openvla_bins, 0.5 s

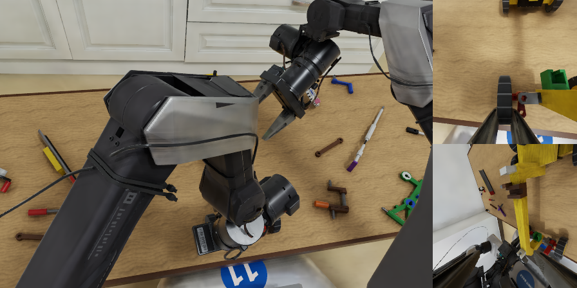R 78 -38 649, -67 74 0, 55 49 67, 76. L 2 180 670, -20 34 92, 95 -16 26, 16. Camera 992, 12 -57 -81

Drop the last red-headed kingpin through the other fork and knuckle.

128 128 128 128 128 128 209 130 124 122 128 128 128 78
